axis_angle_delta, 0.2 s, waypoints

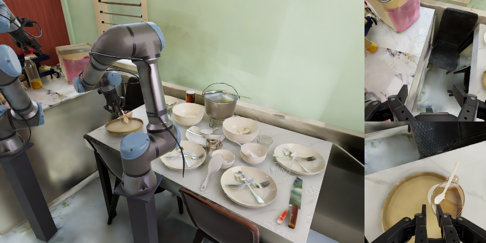R 411 -38 92, 19 -12 -97, 83 -51 23, 22. L 376 449 418, 47 -1 -88, 2 -100 2, 88. Camera -670 -816 769, 82 28 -50, 33 -94 0

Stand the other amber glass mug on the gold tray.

right position: -0.4 0.4 1.5; rotation: 0.73 -0.11 0.68 0.3; gripper: 2.2
